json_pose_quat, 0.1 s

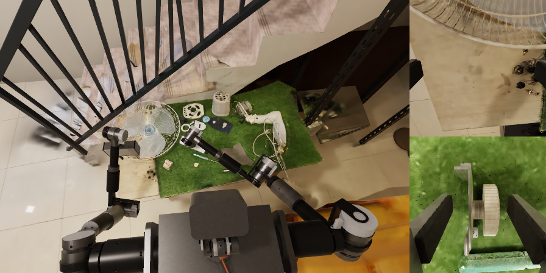R 538 32 32, 33 -19 -93, -50 -87 0, 39. L 470 407 114, 0 0 -100, -4 -100 0, 82. Camera -5 19 1209, 46 -2 -89, -8 -100 -2
{"right": {"position": [0.538, 0.032, 0.032], "rotation": [0.051, 0.948, -0.255, 0.186], "gripper": 0.039}, "left": {"position": [0.470, 0.407, 0.114], "rotation": [0.001, 1.000, -0.018, 0.002], "gripper": 0.082}}

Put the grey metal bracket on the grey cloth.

{"right": {"position": [0.536, 0.033, 0.031], "rotation": [0.050, 0.948, -0.255, 0.185], "gripper": 0.026}, "left": {"position": [0.469, 0.409, 0.113], "rotation": [0.001, 1.000, -0.018, 0.001]}}
